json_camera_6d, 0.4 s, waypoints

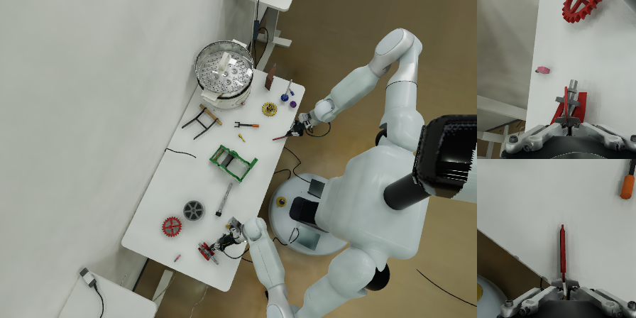R 267 -128 1386, -46 32 83, -22 -95 24, 7. L -148 447 1227, -76 48 45, 24 -44 87, 2. Camera 1336, 0 -23 -97
{"right": {"position": [0.267, -0.128, 1.386], "rotation": [-0.863, 0.068, -0.501, -0.215, -0.946, 0.242], "gripper": 0.007}, "left": {"position": [-0.148, 0.447, 1.227], "rotation": [-0.609, -0.762, -0.219, 0.235, -0.438, 0.868], "gripper": 0.002}}

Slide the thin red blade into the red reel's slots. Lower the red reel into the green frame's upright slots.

{"right": {"position": [0.153, -0.104, 1.274], "rotation": [-0.840, 0.251, -0.481, -0.488, -0.737, 0.468], "gripper": 0.000}, "left": {"position": [-0.118, 0.346, 1.200], "rotation": [-0.346, -0.934, -0.090, 0.597, -0.294, 0.746], "gripper": 0.000}}
